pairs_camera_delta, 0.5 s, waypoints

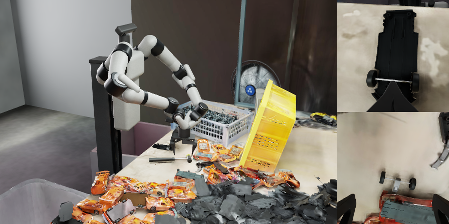R 71 197 1697, -3 95 31, 99 6 -9, 80. L 20 167 1949, -61 74 28, 27 -14 95, 0. Camera 864, 0 -94 -34

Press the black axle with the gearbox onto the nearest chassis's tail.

R: position x=+1 y=+30 z=-23 rotation rx=-3.2 ry=+12.7 rz=+4.0 grip=+1 | L: position x=+3 y=+9 z=-10 rotation rx=+2.1 ry=+0.6 rz=+2.6
